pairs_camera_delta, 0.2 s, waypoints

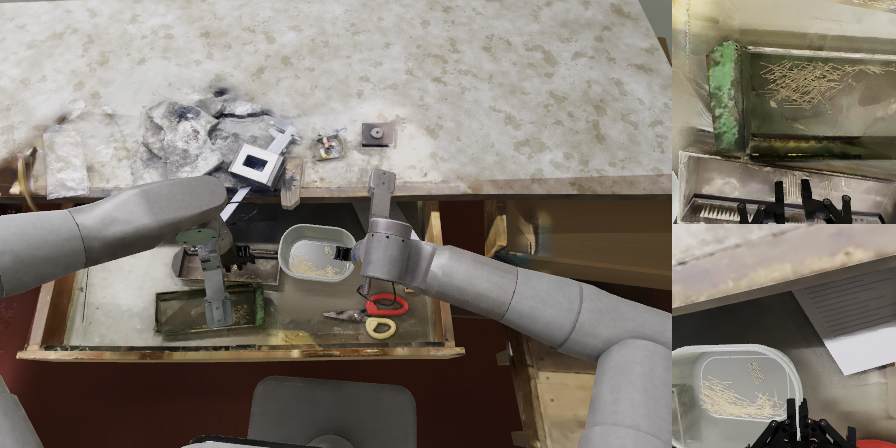R 35 67 835, -13 11 99, 97 21 11, 2. L -209 85 865, 0 40 92, -98 17 -8, 17. Camera 843, 0 -40 -92

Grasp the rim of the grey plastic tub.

R: position x=+0 y=+0 z=+0 rotation rx=+0.0 ry=+0.0 rz=+0.1 grip=-2 | L: position x=+5 y=-10 z=-22 rotation rx=+0.0 ry=+0.1 rz=+0.1 grip=+3
